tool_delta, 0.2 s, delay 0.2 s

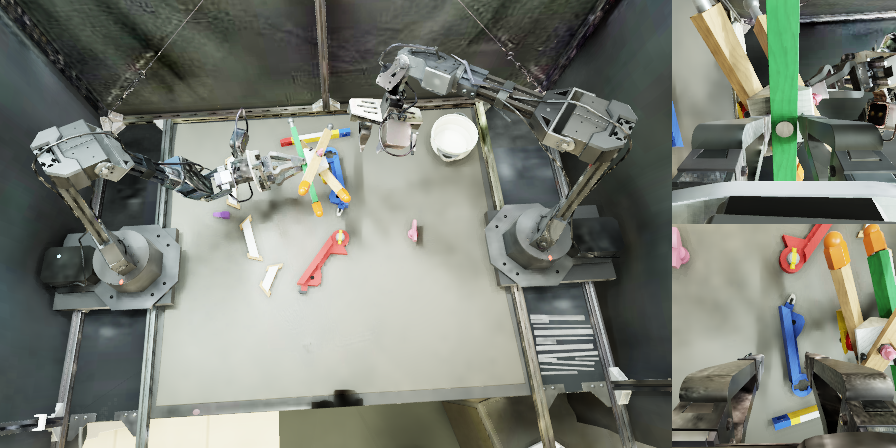R 67 824 478, -26 91 -31, -96 -28 -3, 32. L -88 861 458, 96 -2 28, 0 -100 -6, 20. Camera 1022, -1 94 34, 100 1 0

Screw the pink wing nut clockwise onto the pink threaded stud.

R528442525513489508501 L509497500495477507480
